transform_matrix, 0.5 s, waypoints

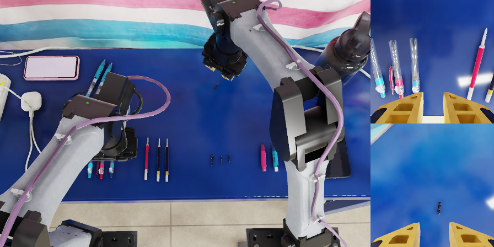R 414 -78 62, 5 2 -100, -56 -83 -5, 23. L 209 163 65, 3 0 -100, -1 -100 0, 14. Camera 1 25 847, 33 -2 -94, -2 -100 1
right matrix: 0.827 -0.560 0.054 0.414 -0.562 -0.827 0.022 -0.078 0.032 -0.048 -0.998 0.062; gripper: 0.023
left matrix: 1.000 -0.006 0.027 0.209 -0.006 -1.000 -0.002 0.163 0.027 0.002 -1.000 0.065; gripper: 0.014

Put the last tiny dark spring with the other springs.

right matrix: 0.802 -0.597 -0.003 0.406 -0.597 -0.802 -0.002 -0.071 -0.001 0.003 -1.000 0.034
left matrix: 1.000 -0.008 0.001 0.204 -0.008 -1.000 -0.003 0.165 0.001 0.003 -1.000 0.063
